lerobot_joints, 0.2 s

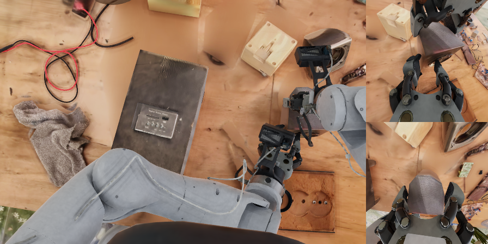R joints -31 -41 24 -95 -22 29 67, 467 -228 133, 28 9 -96, 23 -97 -2, 96. L joints 29 -109 31 -62 -55 47 60, 386 -204 110, 87 -30 -40, -22 -95 23, 31. Camera 207 21 1054, 17 3 -98, 16 -99 0
{"right_j1.pos": -30.7, "right_j2.pos": -40.9, "right_j3.pos": 23.7, "right_j4.pos": -94.7, "right_j5.pos": -22.3, "right_j6.pos": 28.8, "right_j7.pos": 66.9, "right_grip.pos": 79, "left_j1.pos": 28.8, "left_j2.pos": -109.3, "left_j3.pos": 31.1, "left_j4.pos": -62.4, "left_j5.pos": -55.2, "left_j6.pos": 46.6, "left_j7.pos": 60.2, "left_grip.pos": 26}

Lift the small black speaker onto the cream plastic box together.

{"right_j1.pos": -26.1, "right_j2.pos": -40.8, "right_j3.pos": 24.9, "right_j4.pos": -94.8, "right_j5.pos": -21.7, "right_j6.pos": 27.8, "right_j7.pos": 71.7, "right_grip.pos": 46, "left_j1.pos": 23.7, "left_j2.pos": -107.5, "left_j3.pos": 27.1, "left_j4.pos": -68.2, "left_j5.pos": -57.0, "left_j6.pos": 50.2, "left_j7.pos": 60.2, "left_grip.pos": 23}
